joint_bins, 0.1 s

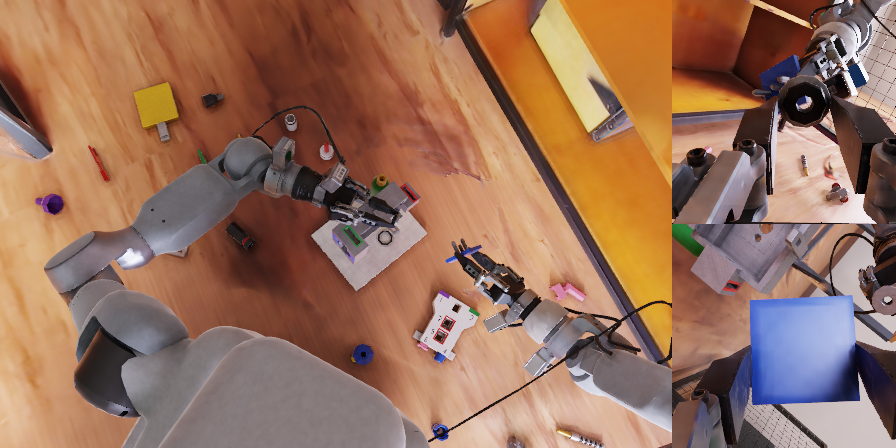R joints 44 46 -148 101 -44 -29 57, 388 -134 363, 31 91 -28, -54 41 74, 54. L joints 58 -51 -5 -88 -49 6 68, 377 21 394, 8 -99 6, -92 -5 38, 28. Camera 122 3 1427, 19 10 -98, 46 -89 0

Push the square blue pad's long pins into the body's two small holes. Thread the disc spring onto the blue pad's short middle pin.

126 129 136 123 115 131 128 32 128 128 128 128 128 128 128 0
